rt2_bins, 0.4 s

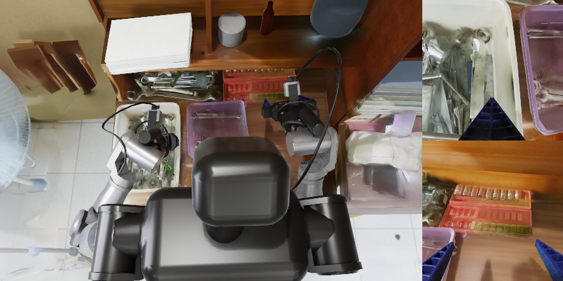R 438 -223 194, 80 11 -60, 13 -99 0, 103. L 345 170 91, 46 -16 -87, -7 -99 15, 0. Camera -40 15 1210, 32 0 -95, -4 -100 -1

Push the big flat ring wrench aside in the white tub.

0 128 128 128 128 128 128 0 144 125 123 127 128 137 255
